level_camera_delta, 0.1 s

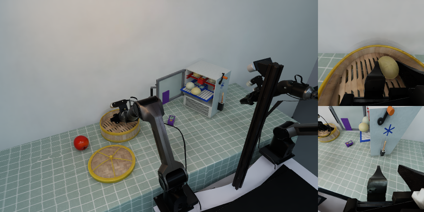R 446 640 969, -50 66 56, 74 0 67, 52. L -221 792 1019, -38 57 73, 89 0 47, 49. Camera 841, 0 58 82, 100 0 0

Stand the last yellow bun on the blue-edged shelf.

R500500500500500500501 L513459491499502499499
